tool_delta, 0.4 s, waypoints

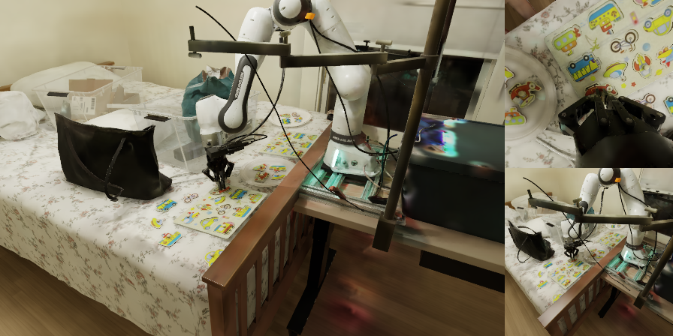R -119 693 1084, 14 97 -20, -85 2 -53, 11. Camera 718, 0 49 87, 100 0 0

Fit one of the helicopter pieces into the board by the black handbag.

R498503501500499499489
